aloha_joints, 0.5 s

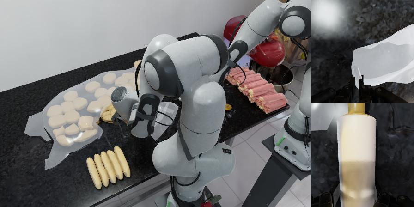R joints 22 19 4 -137 -3 156 -15, 450 -88 35, 0 0 -100, 66 -75 0, 59. L joints -31 1 34 -160 -49 155 21, 370 296 61, 6 -31 -95, 43 -85 31, 9. Camera -327 629 1057, 61 -34 -72, -49 -87 0
[-0.549, 0.011, 0.596, -2.785, -0.849, 2.701, 0.372, 0.11, 0.379, 0.334, 0.065, -2.387, -0.046, 2.714, -0.254, 0.66]

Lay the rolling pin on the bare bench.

[-0.550, 0.017, 0.595, -2.783, -0.850, 2.701, 0.370, 0.00, 0.392, 0.337, 0.066, -2.385, -0.048, 2.715, -0.230, 1.00]
